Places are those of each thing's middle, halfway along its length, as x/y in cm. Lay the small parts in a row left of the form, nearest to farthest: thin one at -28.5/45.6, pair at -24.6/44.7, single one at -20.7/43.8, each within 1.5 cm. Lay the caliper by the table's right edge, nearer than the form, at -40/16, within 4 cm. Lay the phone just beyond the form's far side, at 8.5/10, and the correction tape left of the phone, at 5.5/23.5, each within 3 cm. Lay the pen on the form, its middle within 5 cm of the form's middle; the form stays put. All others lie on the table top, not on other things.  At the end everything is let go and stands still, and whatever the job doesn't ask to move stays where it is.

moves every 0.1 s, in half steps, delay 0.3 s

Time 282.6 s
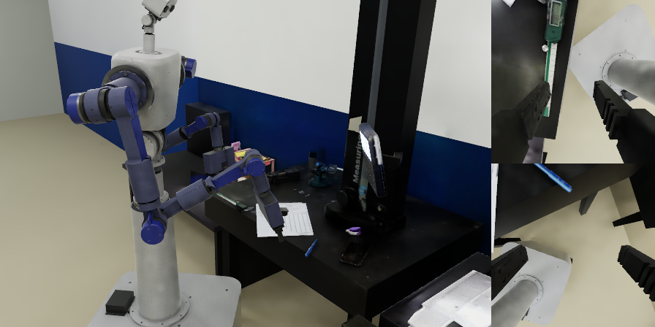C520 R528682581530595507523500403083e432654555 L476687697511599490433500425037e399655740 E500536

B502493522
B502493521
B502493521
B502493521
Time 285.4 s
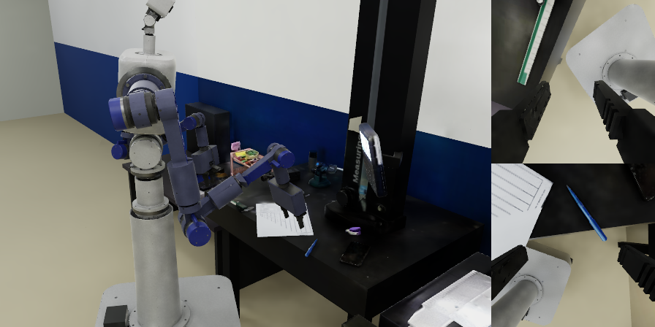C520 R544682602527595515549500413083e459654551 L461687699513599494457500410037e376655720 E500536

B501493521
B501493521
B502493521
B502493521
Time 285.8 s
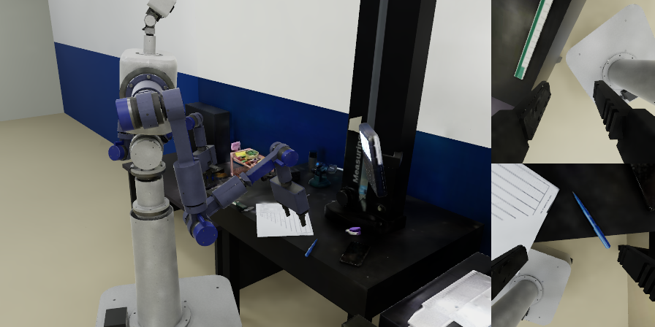C520 R545682606526595516553500415083e463654551 L459687699514599494461500408037e373655716 E500536

B502493522
B501493521
B501493521
B501493521
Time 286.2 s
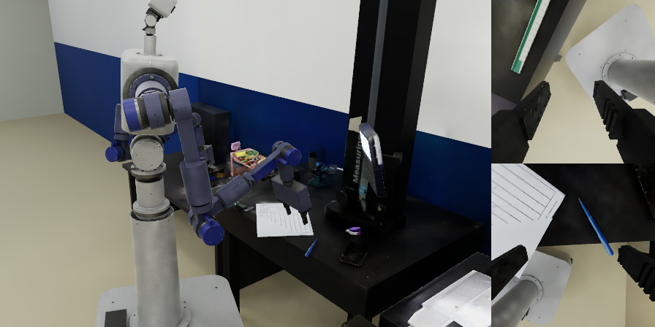C520 R547682609525595517556500417083e467654551 L457687699514599495464500407037e370655713 E500536

B502493521
B502493521
B502493521
B501493522
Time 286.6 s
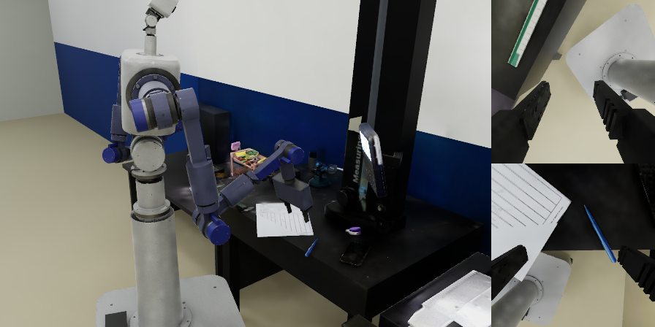C520 R548682613525595518559500419083e471654552 L455687699514599495468500405037e368655709 E500536

B501493521
B501492521
B501492521
B502493521
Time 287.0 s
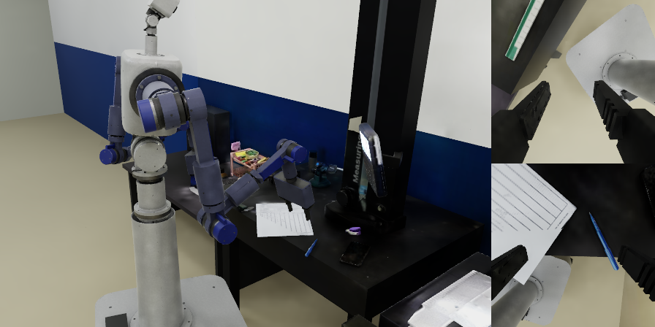C520 R550682617524595519563500422083e475654552 L453687699514599496472500404037e365655705 E500536

B502493521
B501495516
B501496510
B500498506
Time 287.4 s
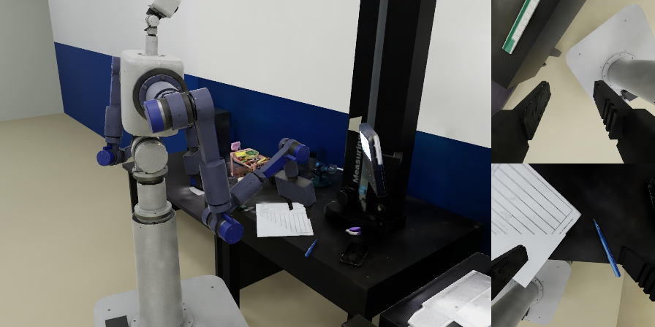C520 R551682620523595520566500425083e478654553 L451687699514599496476500403037e363655702 E500536

hold
hold
hold
R505510487499492504460
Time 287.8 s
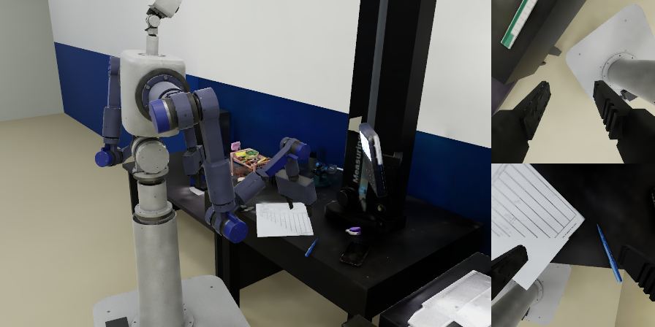C520 R552682622523595521567500426083e481654553 L450687699514599497478500402037e362655699 E500536

R509520471496484505460
R517532453493474506464
R522540440490466509481
R524542436488466508492
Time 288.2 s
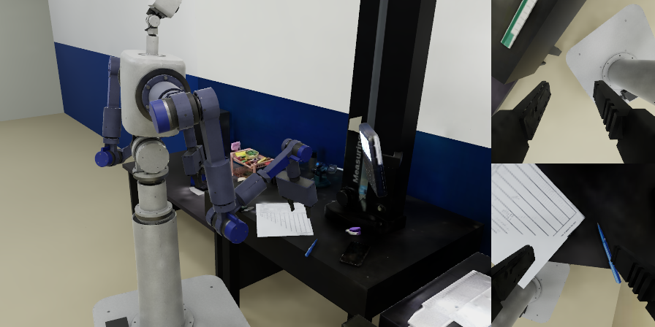C520 R552684621520596521571500429061e482654551 L450687699514599497478500402037e362655699 E500536

R523542438489466506500
R520532450491472505500
R516524461494480504500
R508512480497490501500
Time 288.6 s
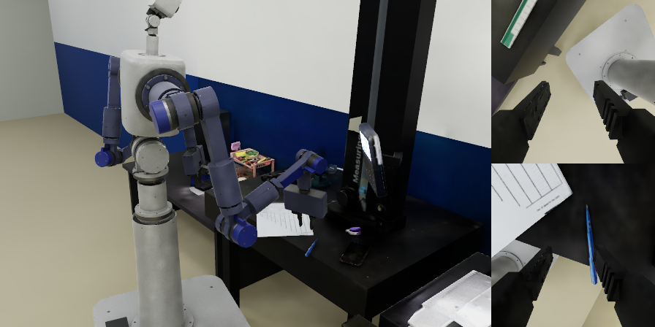C520 R556693609510598517586500449036e489654542 L450687699514599497478500402037e362655699 E500536

R502504494
hold
hold
hold
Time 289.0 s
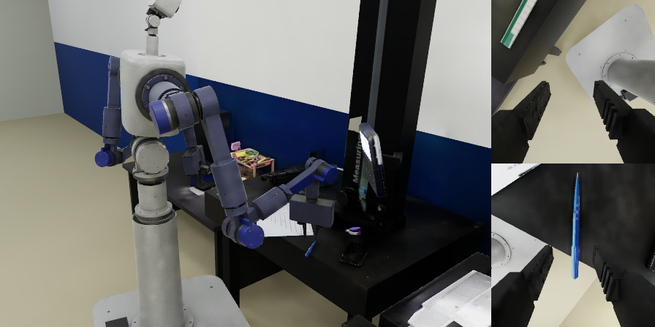C520 R559697601506599514592500460035e494653535 L450687699514599497478500402037e362655699 E500536

R502520501500502500500
R503542503500504500500
R502548505
R502546505
R503534503
R501522503
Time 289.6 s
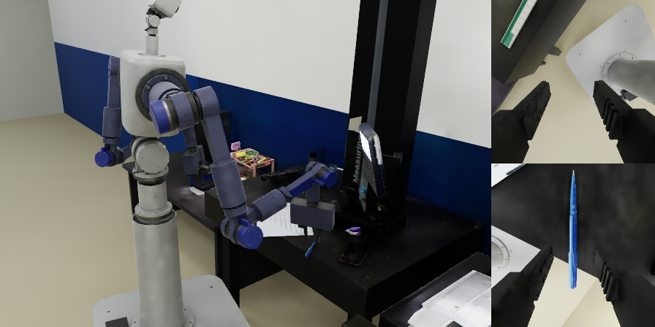C520 R560702602507599514591500459035e493653536 L450687699514599497478500402037e362655699 E500536

R499510502500502500465
R500502500500502500465
R500500500500500500478
R500500500500500500491
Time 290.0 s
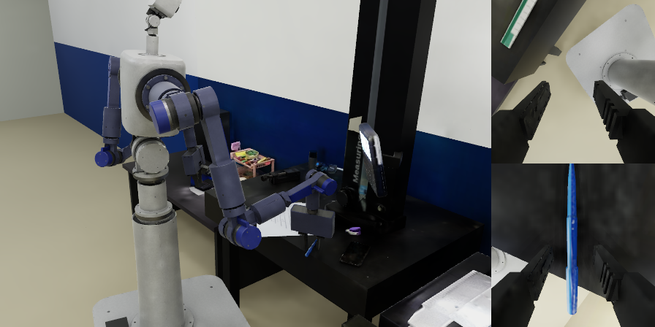C520 R560709603506599514591500458029e491654536 L450687699514599497478500402037e362655699 E500536

R500500500500500500491
R500500500500500500491
R500486500
R500472500
R500468500
R502468501
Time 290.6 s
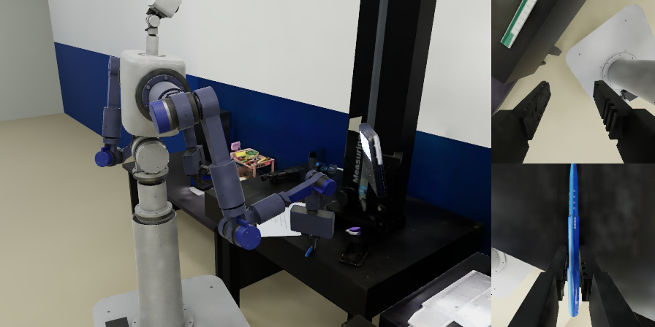C520 R560709603506599514591500458010e491654536 L450687699514599497478500402037e362655699 E500536

R502482501
R502494501
hold
hold
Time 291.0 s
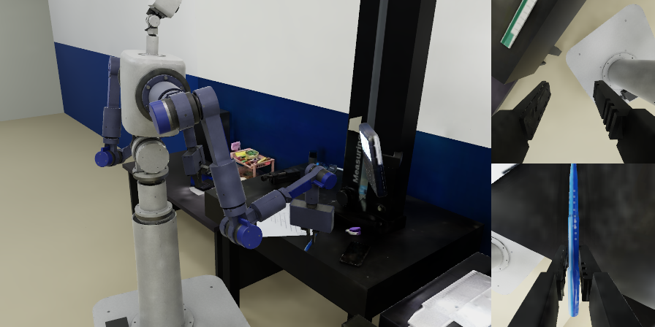C520 R560703603506599514591500458010e492653537 L450687699514599497478500402037e362655699 E500536

R490498526
R482498551
R472496579
R469494593
R467494599
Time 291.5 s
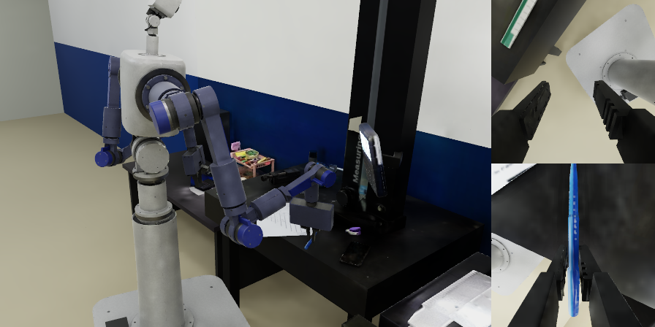C520 R559702606506599514591500458010e492653539 L450687699514599497478500402037e362655699 E500536

R467494599
R466494601
R466492601
R467494599
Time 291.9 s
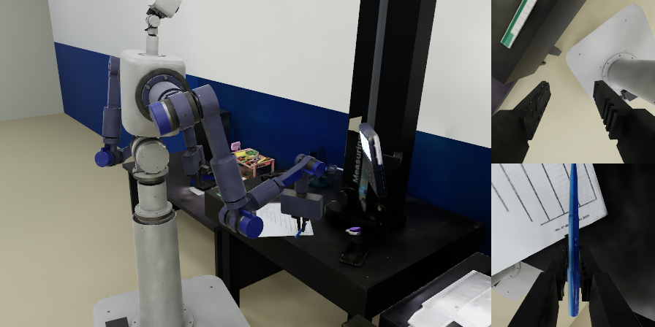C520 R552702625506599514591500458010e491651552 L450687699514599497478500402037e362655699 E500536

R467494599
R467500599500498500491
R469506593
R480522561
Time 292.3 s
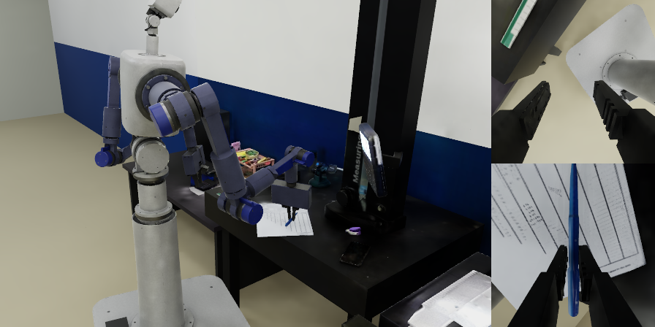C520 R545701646506599514591501458010e490647567 L450687699514599497478500402037e362655699 E500536

R490538526
R497530507
R499520502
R500510500500498500514
